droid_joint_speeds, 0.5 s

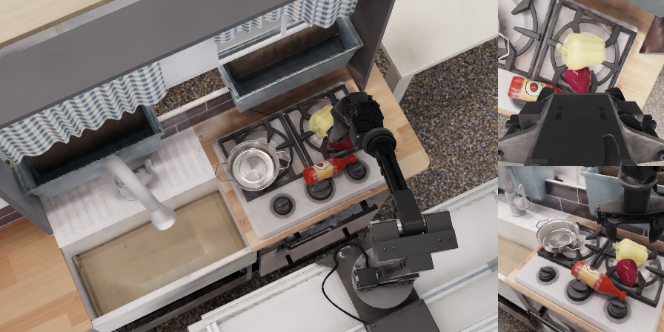R joints -15 -4 39 5 45 -42, 268 -63 127, 22 -1 -98, 37 -93 9, 48. Camera -77 281 1429, 26 -12 -96, -42 -91 0

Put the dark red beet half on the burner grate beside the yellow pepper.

[-0.01, 0.00, 0.00, 0.00, 0.00, -0.01, 0.15]
